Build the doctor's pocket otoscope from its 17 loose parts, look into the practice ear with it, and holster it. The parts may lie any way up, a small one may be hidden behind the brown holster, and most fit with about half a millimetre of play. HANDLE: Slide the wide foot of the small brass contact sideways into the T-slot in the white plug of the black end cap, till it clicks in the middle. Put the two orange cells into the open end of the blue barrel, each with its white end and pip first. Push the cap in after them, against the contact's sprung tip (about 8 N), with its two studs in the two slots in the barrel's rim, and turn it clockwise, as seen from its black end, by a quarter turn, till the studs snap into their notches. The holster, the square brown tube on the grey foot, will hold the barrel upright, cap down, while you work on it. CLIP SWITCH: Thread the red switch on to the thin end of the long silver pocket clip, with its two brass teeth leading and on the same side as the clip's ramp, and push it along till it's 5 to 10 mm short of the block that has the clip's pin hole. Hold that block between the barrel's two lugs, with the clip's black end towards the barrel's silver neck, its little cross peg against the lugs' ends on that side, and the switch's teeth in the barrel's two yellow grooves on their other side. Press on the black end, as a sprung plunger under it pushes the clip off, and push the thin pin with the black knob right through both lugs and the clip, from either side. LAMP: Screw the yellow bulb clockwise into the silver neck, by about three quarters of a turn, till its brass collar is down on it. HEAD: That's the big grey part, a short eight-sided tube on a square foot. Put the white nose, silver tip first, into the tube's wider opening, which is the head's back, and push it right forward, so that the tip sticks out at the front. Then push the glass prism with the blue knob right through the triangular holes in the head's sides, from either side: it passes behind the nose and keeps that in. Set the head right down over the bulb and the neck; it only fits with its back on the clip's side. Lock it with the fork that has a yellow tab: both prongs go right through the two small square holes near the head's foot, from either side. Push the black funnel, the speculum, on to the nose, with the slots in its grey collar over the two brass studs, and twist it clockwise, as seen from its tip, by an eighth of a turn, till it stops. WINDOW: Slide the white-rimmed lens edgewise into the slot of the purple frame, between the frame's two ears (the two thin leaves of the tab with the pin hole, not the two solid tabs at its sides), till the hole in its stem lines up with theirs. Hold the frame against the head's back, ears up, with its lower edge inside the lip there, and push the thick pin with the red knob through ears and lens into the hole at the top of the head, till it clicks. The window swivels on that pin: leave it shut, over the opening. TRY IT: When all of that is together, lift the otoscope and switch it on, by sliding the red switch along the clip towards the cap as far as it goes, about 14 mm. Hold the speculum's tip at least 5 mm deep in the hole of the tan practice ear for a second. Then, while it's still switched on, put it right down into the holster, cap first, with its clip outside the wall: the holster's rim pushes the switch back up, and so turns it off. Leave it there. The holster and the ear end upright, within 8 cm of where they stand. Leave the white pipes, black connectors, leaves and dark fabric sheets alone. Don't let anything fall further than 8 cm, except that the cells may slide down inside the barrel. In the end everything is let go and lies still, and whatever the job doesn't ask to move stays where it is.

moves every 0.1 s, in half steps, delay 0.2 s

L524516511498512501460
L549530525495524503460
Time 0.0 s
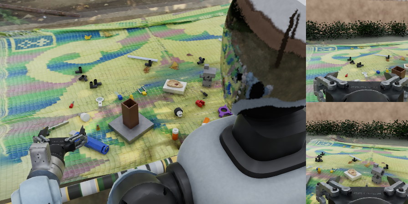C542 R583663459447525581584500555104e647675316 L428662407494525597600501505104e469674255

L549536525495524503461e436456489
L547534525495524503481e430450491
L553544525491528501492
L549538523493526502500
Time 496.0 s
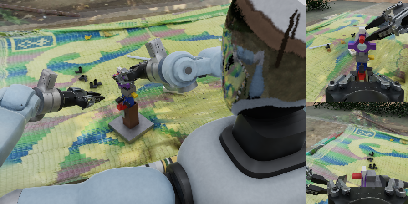C542 R467646453440549564572498569074e601610435 L453664443558550565574502433022e407610301

R494510506
R497506503
Re500492500
Re502492501
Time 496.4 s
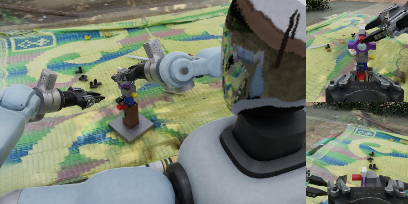C542 R466648454440549564572498569074e600611435 L453664443558550565574502433022e407610301

hold
hold
R502500501502500501460
R502500501502500501460
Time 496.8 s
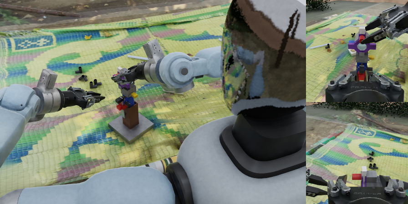C542 R466648454440549563572498569074e600610435 L453664443558550565574502433022e407610301

R501500498500500500460
R501502498500500500460
R501502498500500500460
R501502498500500500460
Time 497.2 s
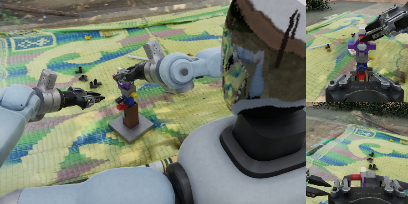C542 R466648455440548564572498569054e600610435 L453664443558550565574502433022e407610301

hold
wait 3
R500502500500500500522
R500500500500500500522
R500500500498500499519
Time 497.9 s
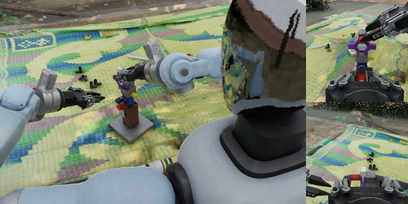C542 R466648454440548564572498569054e600610435 L453664443558550565574502433022e407610301

R500500500500500500506
R499496502
hold
hold
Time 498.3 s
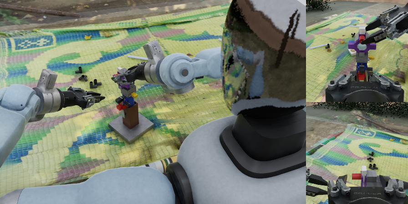C542 R466648454440548564572498569074e600610435 L453664443558550565574502433022e407610301

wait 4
R514490488
R529482473
R537486469505498506500
R540500471507498511500
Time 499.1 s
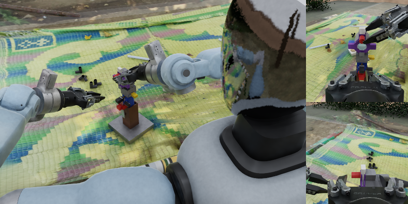C542 R468648453440548564572498569074e602611435 L453664443558550565574502433022e407610301

R541534477509498513500
R536548484510498514500
R533562489509498511500
R527558494510498509500
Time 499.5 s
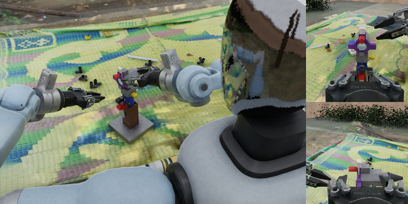C542 R476648449436538567572499569074e610614433 L453664443558550565574502433022e407610301

R519558500508500507500
R511550505507502504500e511546493
R506542508503502503500e506540494
R500532513
